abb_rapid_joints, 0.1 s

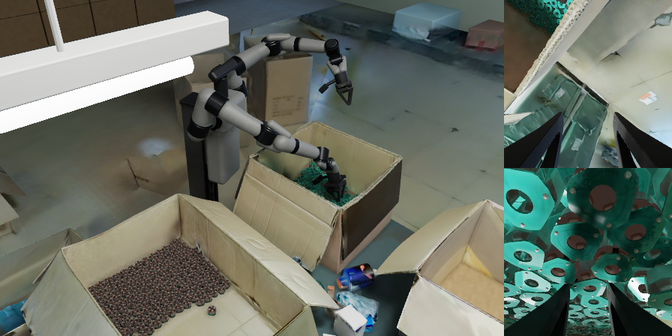R joints -66 -14 -92 -41 -41 -15 -49, 567 110 828, 36 -4 -93, 11 99 0, 32. L joints -104 68 -81 -75 -19 -59 -42, 496 311 1201, 44 -17 -88, -35 87 -35, 42. Torso joints 640. Base. Camera 958 -1471 2072, -39 73 -56, 88 47 0
T_ROB_R: MoveAbsJ [-66.2,-14.3,-91.5,-41.5,-41.2,-15.5,-48.9], vmax, fine, tool0;
T_ROB_R: g_MoveTo 32.2;
T_ROB_L: MoveAbsJ [-103.7,67.5,-81.3,-74.9,-18.9,-58.5,-41.6], vmax, fine, tool0;
T_ROB_L: g_MoveTo 41.8;
Set_torso [640.0];
Set_base [0.0,0.0,0.0];

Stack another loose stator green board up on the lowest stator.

T_ROB_R: MoveAbsJ [-65.8,-14.6,-91.3,-40.7,-41.6,-15.7,-48.8], vmax, fine, tool0;
T_ROB_R: g_MoveTo 27.8;
T_ROB_L: g_MoveTo 43.0;
